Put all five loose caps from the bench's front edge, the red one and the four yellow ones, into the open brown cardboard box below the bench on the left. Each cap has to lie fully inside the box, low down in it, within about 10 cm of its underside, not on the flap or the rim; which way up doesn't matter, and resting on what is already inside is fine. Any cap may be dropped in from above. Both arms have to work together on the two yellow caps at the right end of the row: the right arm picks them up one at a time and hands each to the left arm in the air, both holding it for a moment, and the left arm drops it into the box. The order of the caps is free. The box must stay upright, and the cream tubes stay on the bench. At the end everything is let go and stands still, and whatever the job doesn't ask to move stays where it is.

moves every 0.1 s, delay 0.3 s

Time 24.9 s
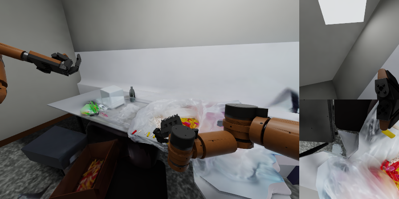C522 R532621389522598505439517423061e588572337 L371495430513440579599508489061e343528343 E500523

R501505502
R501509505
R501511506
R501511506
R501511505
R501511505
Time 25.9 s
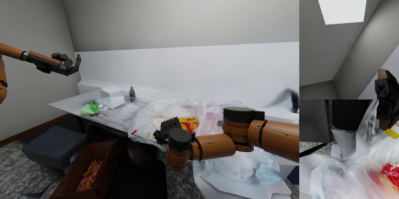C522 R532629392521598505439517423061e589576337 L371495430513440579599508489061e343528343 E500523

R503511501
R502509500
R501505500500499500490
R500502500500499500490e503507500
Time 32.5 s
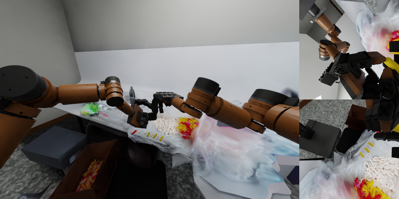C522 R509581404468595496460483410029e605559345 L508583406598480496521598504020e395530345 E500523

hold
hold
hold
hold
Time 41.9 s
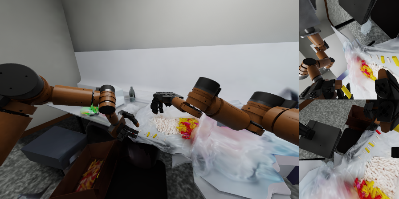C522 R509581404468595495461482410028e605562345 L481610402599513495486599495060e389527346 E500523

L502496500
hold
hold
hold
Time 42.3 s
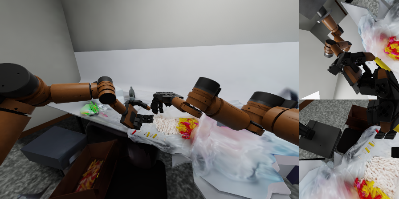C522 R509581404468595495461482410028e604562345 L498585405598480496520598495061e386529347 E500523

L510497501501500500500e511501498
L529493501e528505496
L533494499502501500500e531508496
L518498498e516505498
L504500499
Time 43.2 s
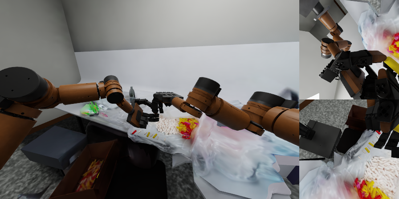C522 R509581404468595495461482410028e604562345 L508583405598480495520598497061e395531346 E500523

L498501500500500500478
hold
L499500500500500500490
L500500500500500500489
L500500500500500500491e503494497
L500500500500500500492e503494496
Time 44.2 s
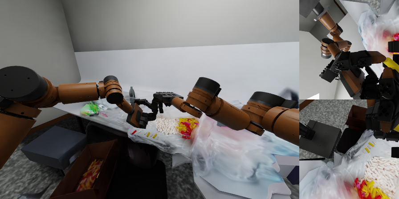C522 R509581404468595495461482410028e604562345 L508583405598480495520598497016e395530345 E500523

hold
hold
hold
R500500499500500500519
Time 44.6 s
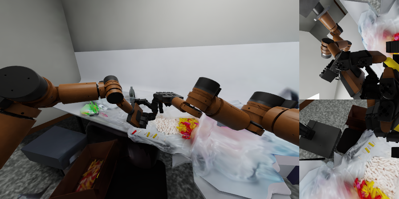C522 R509581404468595495461482410028e604562345 L508583405598480495520598497012e395530345 E500523

R500500498500500500519
R499499497500500500533
R498499496500500500525
R515482491500500500509
R533465487
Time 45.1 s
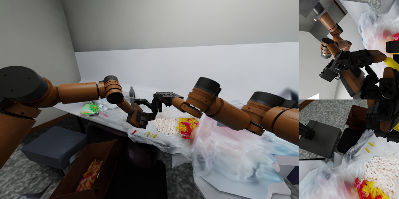C522 R509581403468595495461482410056e605561345 L508583405598480495520598497012e395530345 E500523

R539458488
R539459488
R522476494
R505492500
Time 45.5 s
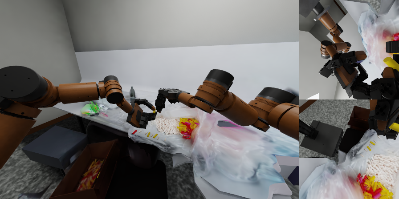C522 R518572399468595494461481410074e611556346 L508583405598480495520598497012e395530345 E500523

hold
hold
hold
hold
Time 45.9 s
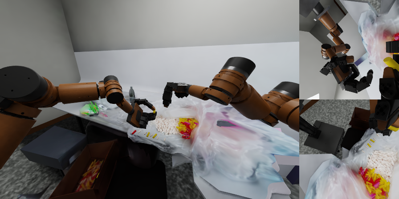C522 R525564396468595495461482410074e618551346 L508583405598480495520598497012e395529345 E500523

L495509498501501504500e500500500
L483534491503506514500e499499500
L463563484506512527500e498498500
L438584479509516539500e497497499
L414591477509520547500e497496499
L390588478508524552500e496496499
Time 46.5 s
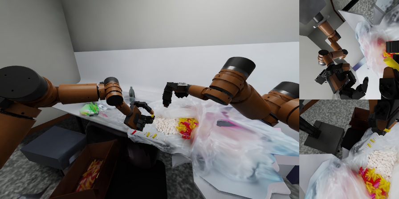C522 R525563396468595495461482410074e617551346 L502594402599497487504600501012e395529345 E500523

L371574481507525555500e495495499
L362551485505525555500e495495499
L366527491503523552500e495495498
L381507496502521546500e496496499
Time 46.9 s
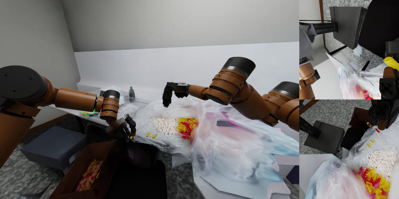C522 R525563396468595495461482410074e617551346 L460632394566565463439576524012e393528345 E500523

L403494498501518539500e497497499
L430489499500513529500e498498499
L462491500500507516500e499499499
L487496500500502506500e500500500
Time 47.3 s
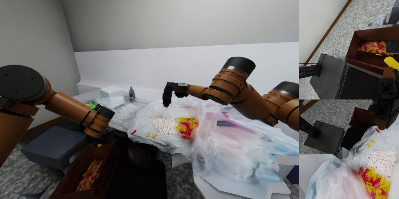C522 R525563396468595495461482410074e617551346 L405641391489590457417516554012e392526344 E500523

L498500500
hold
hold
hold
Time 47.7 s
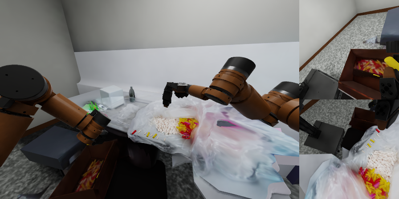C522 R525563396468595495461482410074e617551346 L391639391466585459421498561012e391525344 E500523

L500498500500500500540
L500497500500500500540
L500498500500500500523
L500499500500500500509
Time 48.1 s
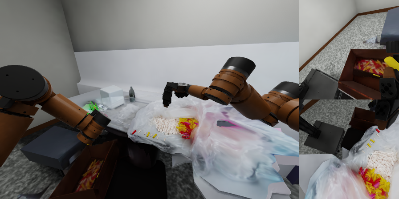C522 R525563396468595495461482410074e617551346 L391639391466585459421498561024e391525344 E500523

hold
hold
hold
hold
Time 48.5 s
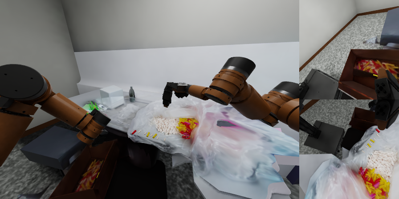C522 R525563396468595495461482410074e617551346 L391638391466585459421498561061e391525344 E500523

hold
hold
L513498506500507500500e504498498
L547492519501524502500e516494493
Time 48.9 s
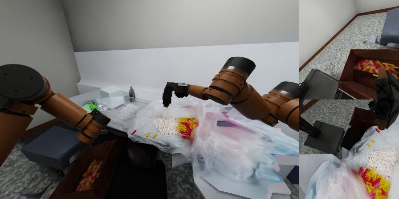C522 R525563396468595495461482410074e617551346 L391638391466585459421498561061e392524343 E500523

L584484527502541506500e529491486
L602480521503548510500e535490482
L595482508504544511500e532492482
L563489500504529508500e521496488
L524495499502511504500e509499495
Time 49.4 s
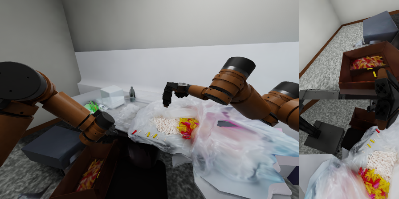C522 R525563396468595495461482410074e618551346 L417633399447582480455493589061e398522340 E500523

L504499499
hold
hold
hold
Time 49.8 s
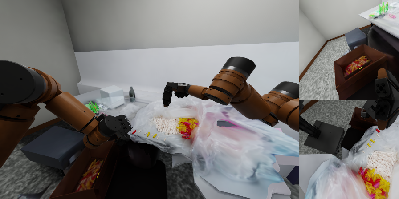C522 R525563396468595495461482410074e617551346 L438629399436577504489486598061e406520335 E500523

L511499505501505500500e500501501
L539495515503516502500e503504501
L565489523505527505500e508507500
L574485523508532507500e509508499
L565484518509529508500e509508500
L541490510506518506500e506506500
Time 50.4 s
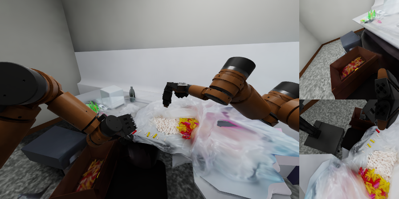C522 R525563396468595495461482410074e617551346 L450628403436575518507483598061e407521335 E500523

L515496504503507502500e503502500
L502499500
hold
hold
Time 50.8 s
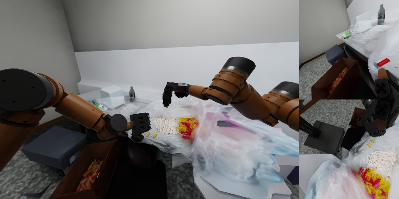C522 R525563396468595495461482410074e617551346 L473622409441566547542476588061e410524335 E500523

hold
L497506507e496506506
L487519522500502500500e484520519
L476530532e474530527
L476528525499501500500e478526521
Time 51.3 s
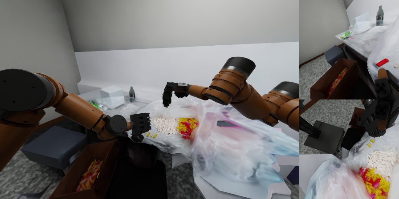C522 R525563396468595495461482410074e617551346 L473623410441565548543475587061e409525336 E500523

L488514510e490512509
L497503502
hold
hold
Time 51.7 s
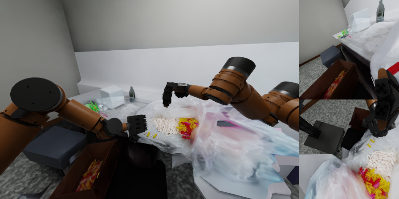C522 R525563396468595495461482410074e617551346 L466632420442566549545476586061e403534344 E500523

hold
L499501500
L499502500
L499502500
L499502501501500501500
L499503501
L500502500e495504504
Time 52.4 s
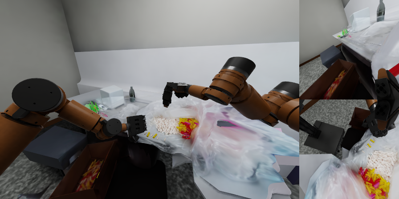C522 R525563396468595495461482410074e617551346 L465633420442566549545476586061e402534344 E500523

L500501500e494504504
L500502499
L500502500
L500502500
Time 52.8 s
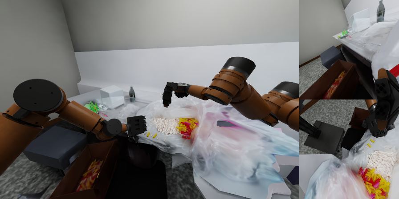C522 R525563396468595495461482410074e617551346 L465634420442564549545475586061e401536345 E500523

L500503500
L500502500
L500500500
hold
